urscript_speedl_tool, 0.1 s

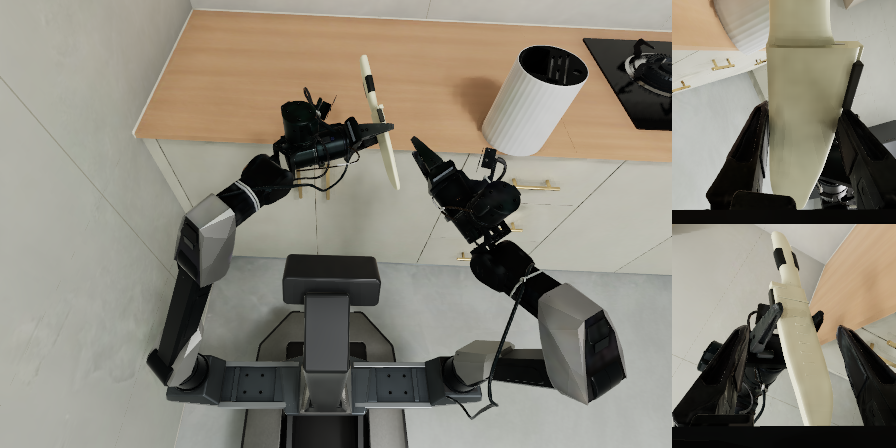R 165 486 480, -53 -18 83, 27 89 36, 67. L 107 492 530, 94 1 33, 14 -92 -37, 45. Camera 836, 2 84 54, 100 -3 0

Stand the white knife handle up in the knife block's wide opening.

speedl(in_tool([0.051, -0.088, 0.045, -0.23, 0.22, -1.52]), a=5) # right
rq_move(94) # right
speedl(in_tool([0.000, 0.000, 0.000, 0.02, -0.01, 1.40]), a=5) # left
rq_move(255) # left
